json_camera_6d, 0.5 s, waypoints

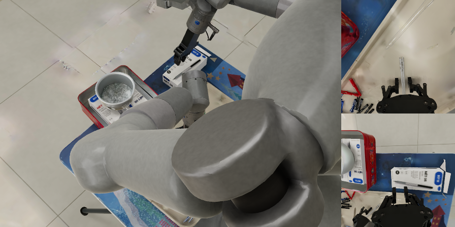R 30 -165 1131, -30 54 79, 63 -52 58, 19. L 58 79 1096, 0 50 87, 100 -6 4, 22. Camera 1003, 0 -50 -86
{"right": {"position": [0.030, -0.165, 1.131], "rotation": [-0.722, -0.667, 0.183, 0.626, -0.517, 0.584], "gripper": 0.019}, "left": {"position": [0.058, 0.079, 1.096], "rotation": [-0.076, -0.864, 0.498, 0.997, -0.064, 0.042], "gripper": 0.022}}

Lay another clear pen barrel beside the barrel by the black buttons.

{"right": {"position": [0.030, -0.165, 1.131], "rotation": [-0.722, -0.667, 0.182, 0.626, -0.518, 0.583], "gripper": 0.019}, "left": {"position": [0.058, 0.080, 1.097], "rotation": [-0.081, -0.863, 0.498, 0.997, -0.070, 0.040], "gripper": 0.000}}
